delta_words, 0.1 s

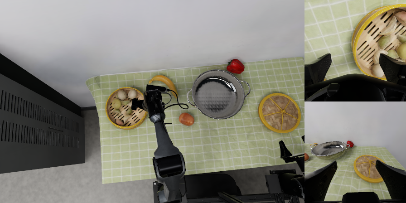R 627 888 59, -20 23 95, 98 -3 21, 100. L -22 945 221, -11 99 4, -99 -11 11, 100. Camera 1058, 0 97 26, 100 0 0

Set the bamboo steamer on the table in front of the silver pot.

L down 13 away 4 tipnear 3 tipright 1
